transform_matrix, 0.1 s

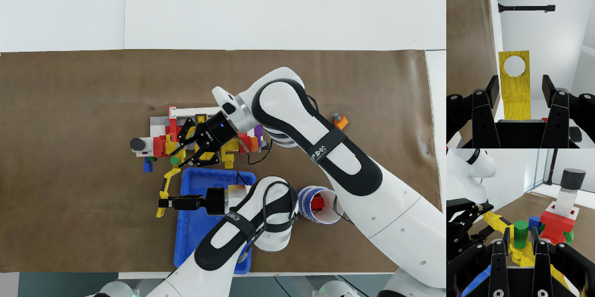R 507 117 238, -53 81 -23, 83 56 5, 33. L 394 161 195, 0 100 -1, 0 1 100, 59. Camera 459 2 858, 12 0 -99, -1 -100 0
right matrix: -0.168 0.829 -0.533 0.507 0.163 0.557 0.814 0.117 0.972 0.050 -0.229 0.238; gripper: 0.033
left matrix: -1.000 0.003 -0.002 0.394 -0.002 0.013 1.000 0.161 0.003 1.000 -0.013 0.195; gripper: 0.059

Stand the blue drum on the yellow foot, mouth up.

right matrix: -0.165 0.833 -0.529 0.507 0.162 0.552 0.818 0.117 0.973 0.049 -0.226 0.238; gripper: 0.034
left matrix: -1.000 0.005 -0.002 0.394 -0.002 0.013 1.000 0.161 0.005 1.000 -0.013 0.195
